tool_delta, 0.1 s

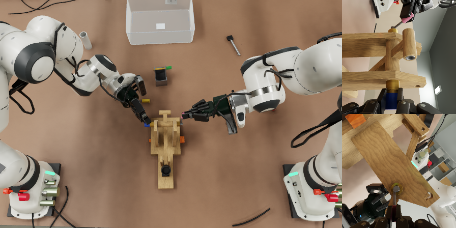R 44 970 446, -95 25 -16, -1 -57 -82, 9. L -100 998 429, 60 -4 -80, -3 -100 3, 20. Camera 1154, -1 91 42, 100 1 0

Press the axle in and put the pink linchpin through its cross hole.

R497507495499500500491 L502502500500500500480
